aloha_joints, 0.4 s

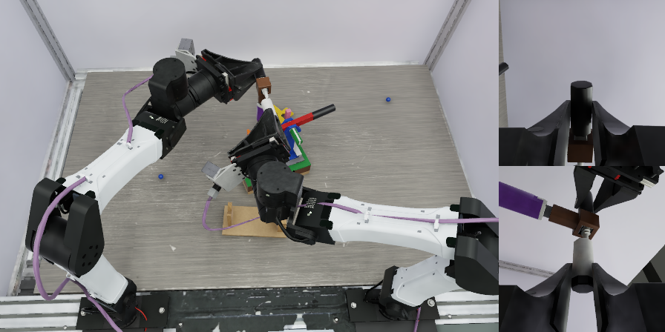R joints 68 81 57 23 58 -113, 283 -27 349, 98 19 -1, -7 39 92, 20. L joints -27 92 72 20 23 -90, 405 -3 355, 66 -76 0, 0 0 100, 20. Camera -182 16 959, 51 -1 -86, -3 -100 -1
[-0.463, 1.612, 1.262, 0.356, 0.398, -1.563, 0.23, 1.194, 1.410, 0.990, 0.409, 1.007, -1.974, 0.22]

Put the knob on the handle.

[-0.463, 1.612, 1.261, 0.357, 0.398, -1.565, 0.07, 1.174, 1.428, 1.005, 0.423, 0.998, -1.980, 0.09]
